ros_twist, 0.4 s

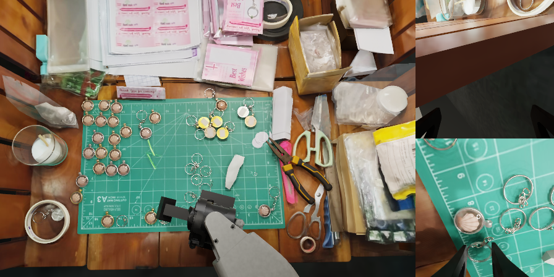R 424 -251 19, 1 -1 -100, 96 -27 1, 24. L 365 232 146, 79 -3 -62, -62 2 -79, 89. Camera 442 -233 744, 21 -2 -98, -2 -100 2

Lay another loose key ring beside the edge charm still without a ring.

right_twist: {linear: {x: 0.003, y: -0.001, z: -0.004}, angular: {x: 0.00, y: 0.00, z: 0.00}}
right_gripper: {position: 0.018}
left_twist: {linear: {x: 0.000, y: 0.000, z: 0.000}, angular: {x: 0.00, y: 0.00, z: 0.00}}
left_gripper: {position: 0.089}
